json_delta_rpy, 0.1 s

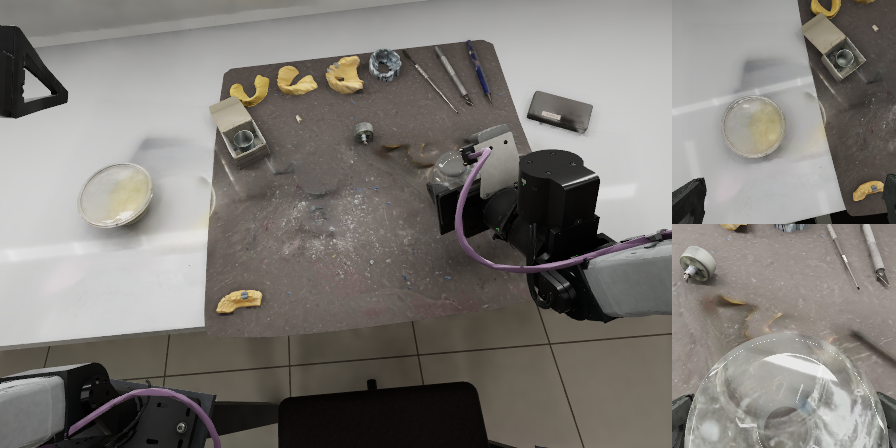R 378 -102 44, 75 43 -51, 50 -86 0, 90. L 273 359 300, 46 0 -89, 1 -100 0, 90. Camera 58 4 556, 40 12 -91, 14 -99 -7

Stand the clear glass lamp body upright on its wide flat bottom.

{"right": {"rotation": {"roll": 0.2, "pitch": 0.1, "yaw": 0.0}, "grip": 0.92}}
